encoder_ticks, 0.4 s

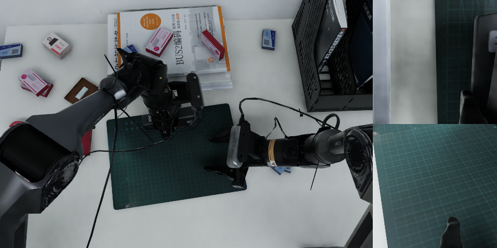R joints 10 112 -30 -79 -53 13, 257 -80 38, 17 82 -54, 98 -20 1, 60. L joints -34 124 -91 -11 56 55, 340 15 38, 1 -16 -99, -99 -10 1, 33. Camera -3 -10 854, 38 -2 -93, -3 -100 0
2157,3322,1703,1152,1441,2198,60,1661,3463,1011,1919,2686,2675,33

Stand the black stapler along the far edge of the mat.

2157,3322,1703,1152,1441,2198,60,1674,3472,1020,1909,2662,2690,22
